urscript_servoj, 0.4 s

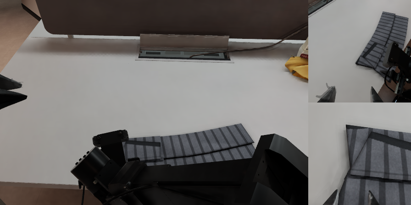R joints 62 116 73 -11 35 37, 305 73 42, 71 15 -68, 23 -97 2, 31. L joints 16 73 81 -65 50 51, 305 243 287, 50 -67 -55, -80 -60 1, 36. Camera -33 -36 608, 71 5 -70, 7 -100 0
servoj([1.0905, 2.0181, 1.2660, -0.1967, 0.6075, 0.6421]) # right
rq_move(163) # right
servoj([0.2706, 1.2705, 1.4053, -1.1282, 0.8652, 0.8971]) # left
rq_move(149) # left

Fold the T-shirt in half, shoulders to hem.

servoj([1.1022, 2.0383, 1.2431, -0.1621, 0.6144, 0.6524]) # right
rq_move(165) # right
rq_move(148) # left
